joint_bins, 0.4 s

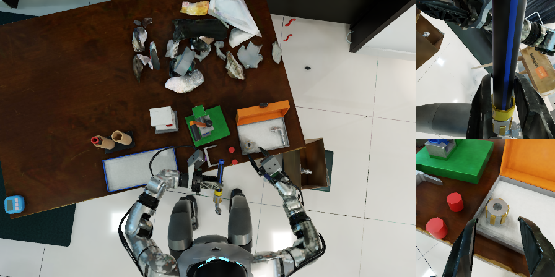R joints -10 -54 29 10 46 -9 17, 319 -165 50, 79 50 -35, 54 -84 0, 40. L joints -38 32 -36 16 -67 45 -58, 221 -34 114, -14 -99 -8, -54 1 84, 17. Camera 261 5 1189, 10 -1 -99, -5 -100 0

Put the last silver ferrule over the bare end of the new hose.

117 138 133 144 124 126 131 134 128 128 128 129 129 128 127 0
